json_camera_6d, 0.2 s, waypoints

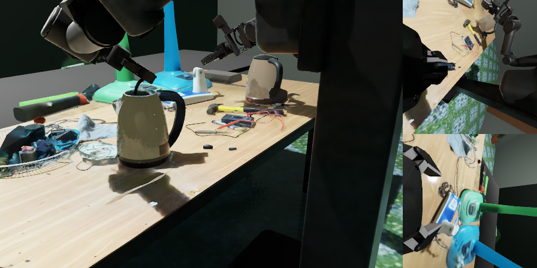R 15 -298 1563, -77 42 48, 37 -32 87, 107. L -144 -158 1019, 78 47 41, 27 32 -91, 26. Camera 436, 0 -94 -33
{"right": {"position": [0.015, -0.298, 1.563], "rotation": [-0.519, -0.850, -0.090, 0.368, -0.318, 0.874], "gripper": 0.107}, "left": {"position": [-0.144, -0.158, 1.019], "rotation": [0.561, -0.819, -0.124, 0.274, 0.325, -0.905], "gripper": 0.026}}

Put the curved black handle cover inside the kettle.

{"right": {"position": [0.015, -0.298, 1.563], "rotation": [-0.519, -0.850, -0.090, 0.368, -0.318, 0.874], "gripper": 0.107}, "left": {"position": [-0.161, -0.132, 1.025], "rotation": [0.560, -0.820, -0.119, 0.278, 0.321, -0.905], "gripper": 0.000}}
